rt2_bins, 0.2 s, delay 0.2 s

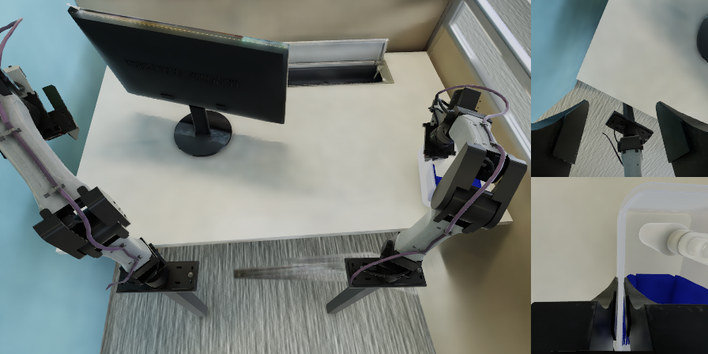R 316 -480 113, 39 -22 -89, -20 -97 15, 6. L 220 487 327, 43 26 -86, 51 -86 0, 87. Camera -193 39 870, 51 -3 -86, -2 -100 2

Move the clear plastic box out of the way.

0 128 128 121 129 128 128 255 128 128 128 129 128 128 0
